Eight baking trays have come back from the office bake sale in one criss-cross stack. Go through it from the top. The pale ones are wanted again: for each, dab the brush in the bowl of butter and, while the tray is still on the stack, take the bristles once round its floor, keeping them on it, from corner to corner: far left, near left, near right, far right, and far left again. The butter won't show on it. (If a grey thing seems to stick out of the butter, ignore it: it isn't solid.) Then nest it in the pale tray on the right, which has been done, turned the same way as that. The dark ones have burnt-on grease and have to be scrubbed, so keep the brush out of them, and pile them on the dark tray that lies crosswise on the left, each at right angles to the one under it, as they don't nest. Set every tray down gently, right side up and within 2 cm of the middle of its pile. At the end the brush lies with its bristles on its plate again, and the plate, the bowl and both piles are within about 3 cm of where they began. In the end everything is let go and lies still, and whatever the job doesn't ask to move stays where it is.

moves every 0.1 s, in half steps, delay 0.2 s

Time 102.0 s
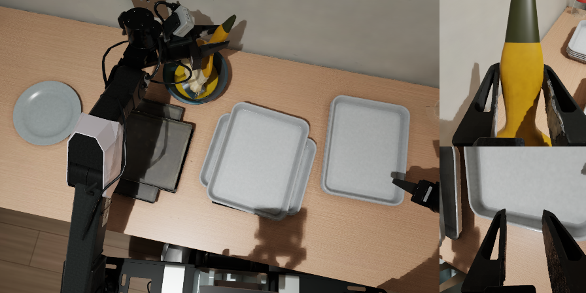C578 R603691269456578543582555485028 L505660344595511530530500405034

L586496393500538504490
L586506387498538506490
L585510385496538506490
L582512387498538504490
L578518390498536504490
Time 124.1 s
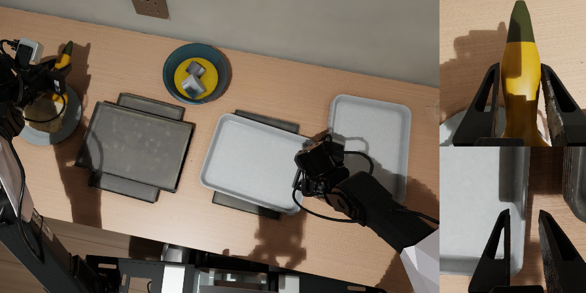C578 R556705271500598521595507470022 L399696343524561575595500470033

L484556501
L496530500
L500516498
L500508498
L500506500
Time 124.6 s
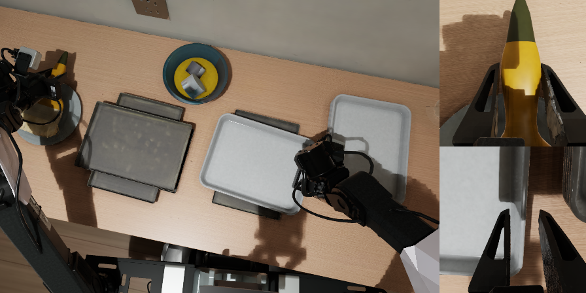C578 R556705271500598521595507470022 L395706343523564573596499470033

L500506500
L500506500
L500506498
L500504498
hold
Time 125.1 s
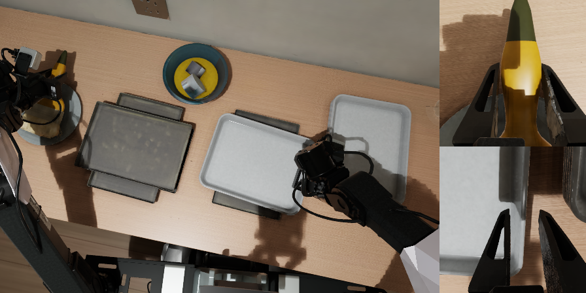C578 R556705271500598521595507470022 L395707343523564573595499470033

hold
hold
hold
R500512502 L500512500494502502490
R500526504 L500520500490502505490
R502534506 L500524502488500505490
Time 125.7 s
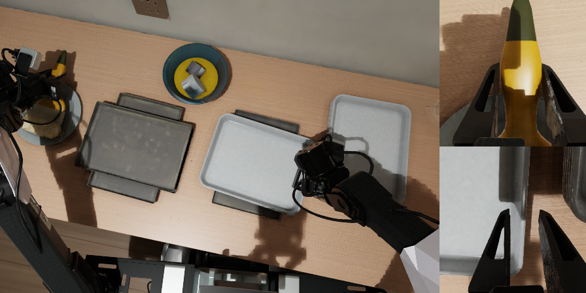C578 R556705272499598522595507470022 L395707342524565572595499469033

R502540506 L502526502486500503490
R502534506 L504526500484500503490
R502528504 L502528500484500503490
R504514504500500500479 L502524502488500503490
R502506502498500500479 L502520502490500503490
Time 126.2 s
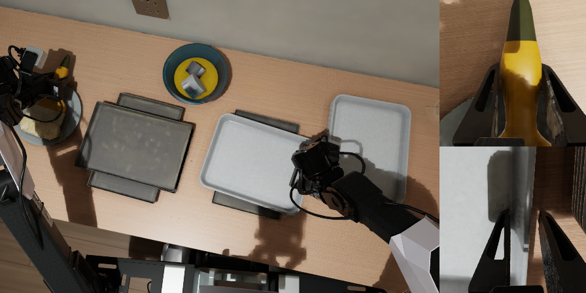C578 R556712273500597523595507469022 L394712342521574564595500469033

R504504498498500498491 L504514502494500502526
R506504498498500498491 L502508502496500502526
R506502498498500498491 L502500502498500500521
R504500498 L504496502
R504490498503500508491 L502476498
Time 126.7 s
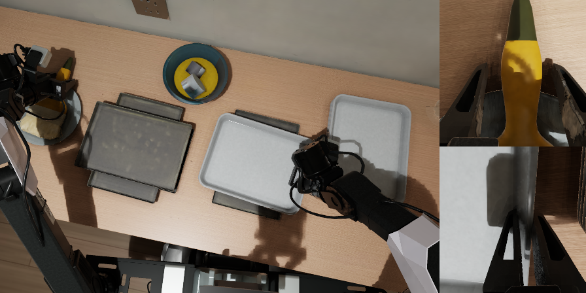C578 R555712274498597523595509469010 L394714342519577561595500470057

R506480498507500517491 L502454494502500500500
R506472500512500531491 L499428492
R504464500515500539492 L499406490506500504500
R502466500515500541494 L524402478508500503500
R500470500515502539500 L552408466506500504500
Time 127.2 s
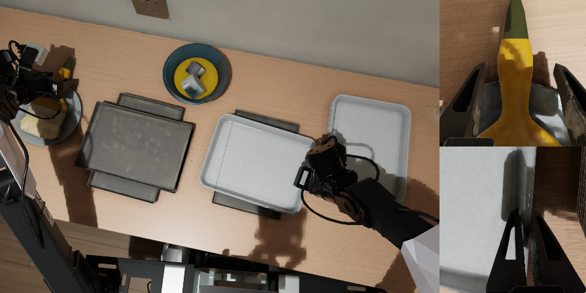C578 R555709274479594528591529471005 L395705340520577560595499470057

R494464506515502539500 L592430451
R491456511517502537500 L622446442
R501444508516506523496 L637464435500504500473
R508434501513510511496 L639470435498504500473
R523442488510528505496 L637480435496506500484
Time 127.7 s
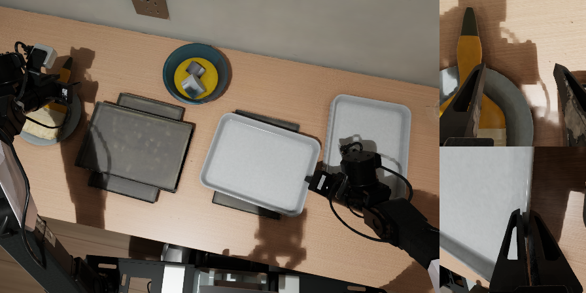C578 R555703272456583534580553472005 L414693329518577561596501471046

R537458479510542505496 L639488435494506500500
R544476467510552503496 L639496435492504503500
R543486461506556504496 L641498435490506503500
R537490465506558504496 L641502433488508503500
R532488471508558503496 L639506433488508503500
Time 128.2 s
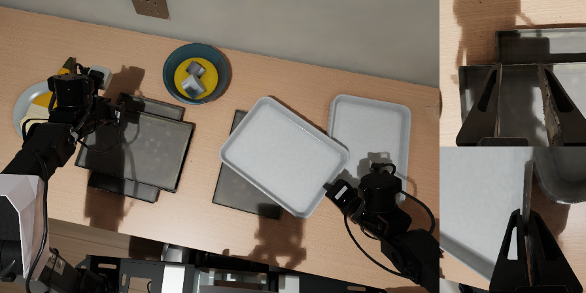C578 R567698265475583549562553442005 L445693315516582555596500472031

R525488480508556503496 L639510431488508503500
R521490486506556502496 L641510431488508503500
R518492495504556502496 L641512433488508505500
R514492503504556502496 L641516433486508505500
R515488515506556502496 L632536440488506505500
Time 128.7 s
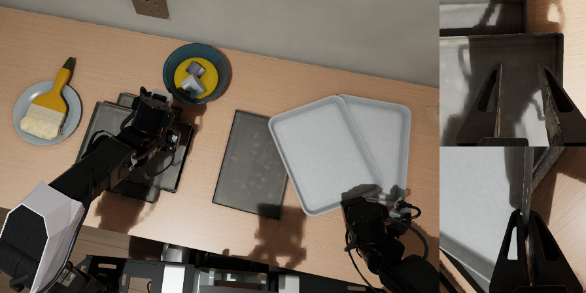C578 R577699258507583555522552418005 L475694299514587547596500472031

R520488521508556501496 L622552448490506505500
R536488525508542501496 L595570461492506505500
R550490526506526502496 L574576472494506502500
R550496522508516503496 L545560486
R537502517508508501496 L527542492500500502500
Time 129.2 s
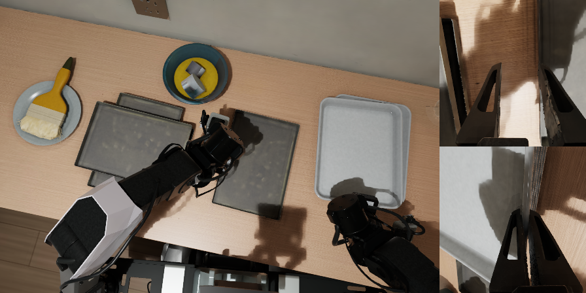C578 R585700260530583548488553416005 L501704289514590541595499469031

R519500511506502502496 L514524495
R507492510506502504496 L506512496
R499488510508502503496 L502504498
R497486510508502501496
R497486510508500501496
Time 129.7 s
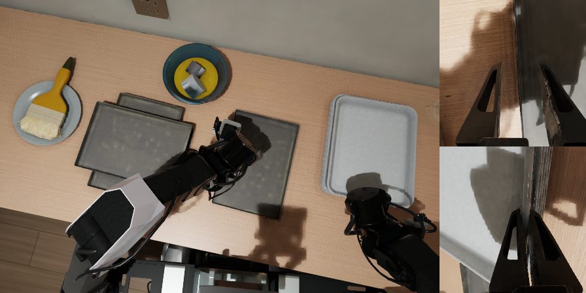C578 R590702261531583547486552416005 L504709289514590541595500468031

R497486510508500501496
R497488510506500502496
R498494506
R498496504
hold
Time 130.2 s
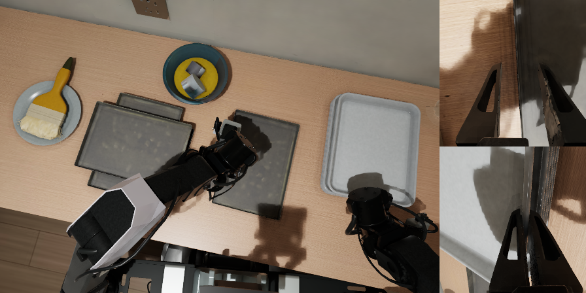C578 R590700262531582549486555418005 L504709289514590541595500469031

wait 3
R500512500496500500496 L500520500498492500500
R500522500492500503496 L500540502498484500500
R500528500490500503496 L500546506498490502500
R504528498490502501496 L501542510
R504514498494502500514 L501524510500500500470
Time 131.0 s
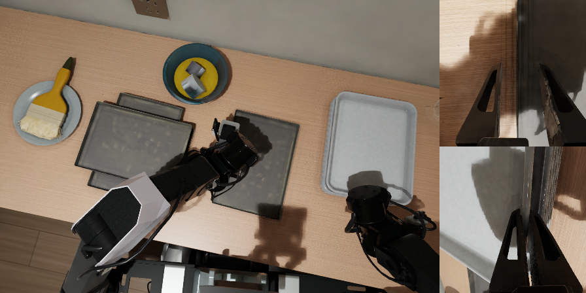C578 R589702263529583547485553416005 L505714289511590541597499476031

R504502496498502500511 L496510506500500500470
R502496494498500500521 L494506500498500502484
R501494492496500498513 L496506498
R501492488496500500507 L496504498
R499494482 L496502498
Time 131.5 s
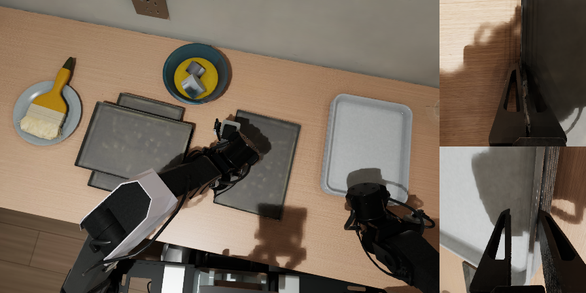C578 R590702263529583547485552416027 L505716291511590543597499476002

R498486476 L496480500
R498476478 L498458500500500500499
R498462478 L500416502
R496454476 L502382504504500494499
R496462480 L511356511507498487499
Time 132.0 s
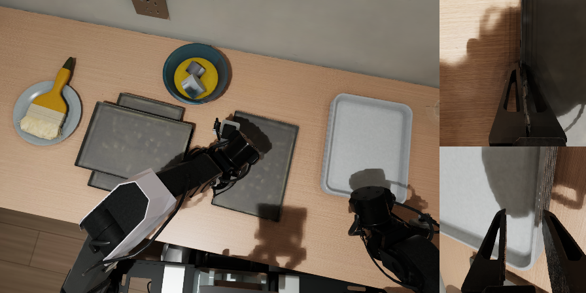C578 R589695260529583547484552416028 L503713289506592538597503475002

R497476484 L511350513509498485499
R499496486494500498500 L483378513509498487499
R499504490494500498500 L457408511509500487499
R501510490494498498500 L409440517507498491499
R501510492494498498500 L377456522508496493499
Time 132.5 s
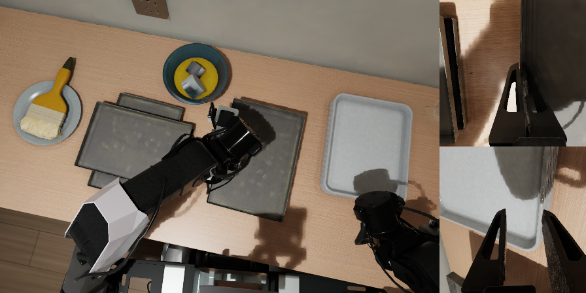C578 R589688258529583547484553417028 L500689290510591539597500475002

R501510490494500498500 L357466523508494493499
R501510492494500498500 L355468523508496493499
R502508494 L356468527510494493499
R502506496 L356470527510492495499
R502504496 L354476525508492497499
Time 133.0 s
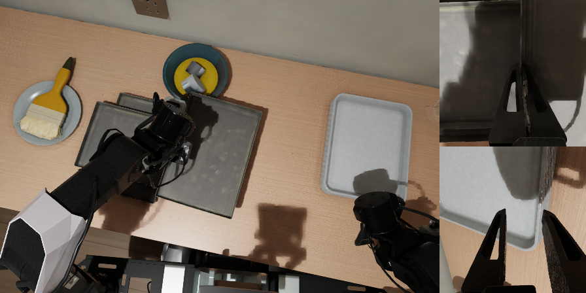C578 R589688258529583547484553416028 L469687293511592537596500472002

R502504498 L354480525506492498499
R500502498 L358496525506492498499
L363510523506492500499
L397536518506492500499
L427558512504492500499
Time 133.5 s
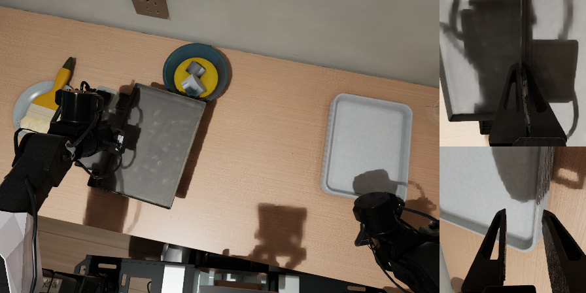C578 R589688257529584546484552416028 L436688298512592538596499471002

L464552507
L484540501
L496514506
L501496508
L501490508506500500499
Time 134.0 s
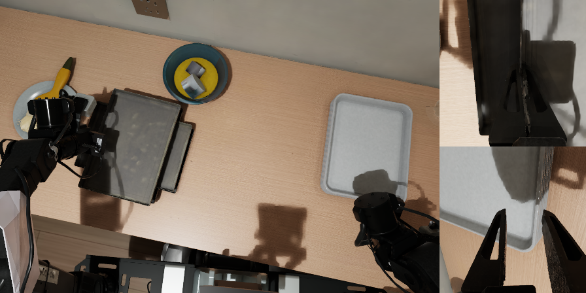C578 R589688257529584546485552416028 L427700298511592538597499475002

L501490508506500500499
L500490506
L500488506
L500490506
L500492504
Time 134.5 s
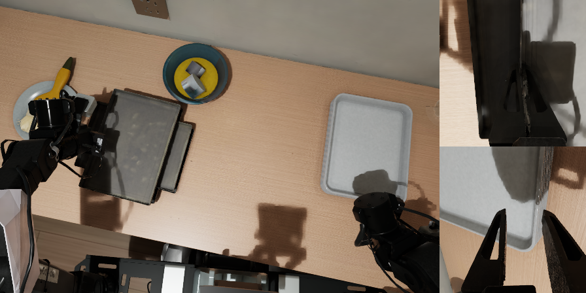C578 R589688257529584546484552416028 L427700299511592539597499475002

L500494504
L500496502
hold
hold
hold
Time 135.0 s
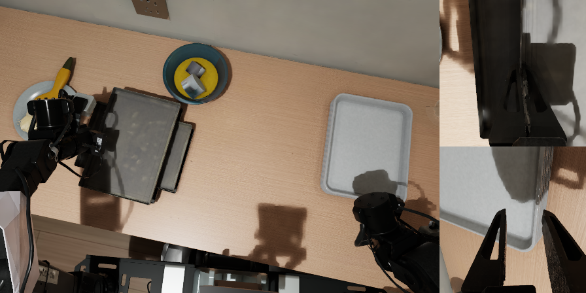C578 R589688257529584546484552416028 L427699299511591540597500475002

L500512502
L500524502
L500532498
L502534494
L502522494496500500525
L500510496498500500525
L497490492498500502517
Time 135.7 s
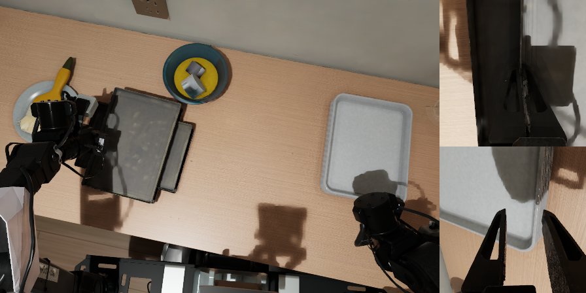C578 R589688257529584546484552416028 L427702300511590542597500475009

L499474488
L497454486
L497444486
L495454488
L495470490
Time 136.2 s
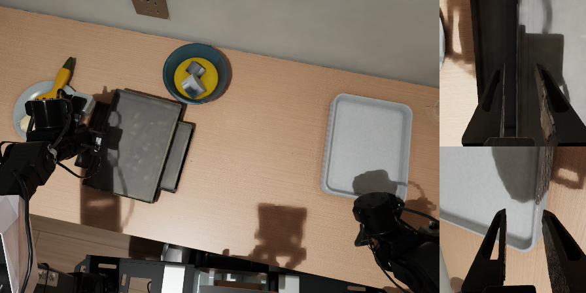C578 R589688257529584546484552416028 L427694299511590542597500475025

L497492490
L497504492
L498508494494500500500
L498510494494500500500
L498510494
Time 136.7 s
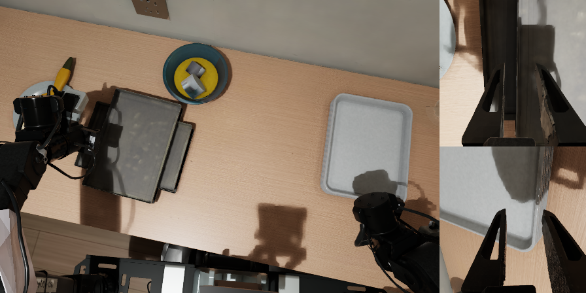C578 R589688257529584546484552416028 L427689298511590543597500475025

L498512494
L498508494
L500506496
L500504498
hold
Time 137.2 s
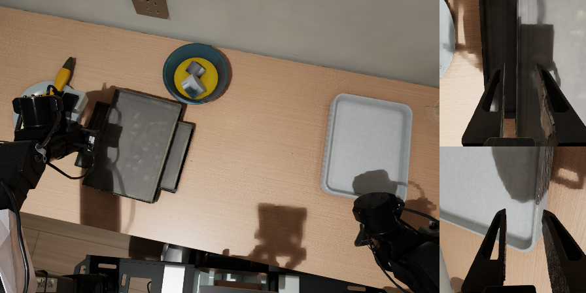C578 R589688257529584546484552416028 L427689298511590542597500475025

hold
hold
hold
hold
hold
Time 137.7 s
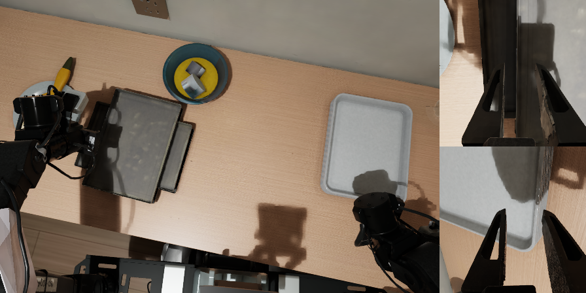C578 R589688257529584546484552416028 L427690298511590542597500475025

hold
hold
hold
hold
hold
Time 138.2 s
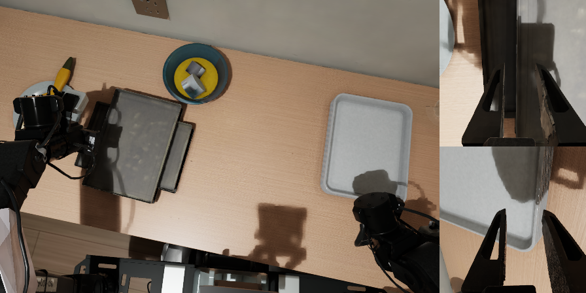C578 R589688257529584546484552416028 L427690298511590542597500475025

hold
hold
hold
hold
hold
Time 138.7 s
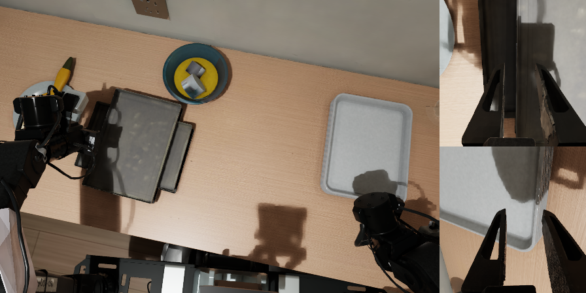C578 R589688257529584546484552416028 L427690298511590542597500475025

done
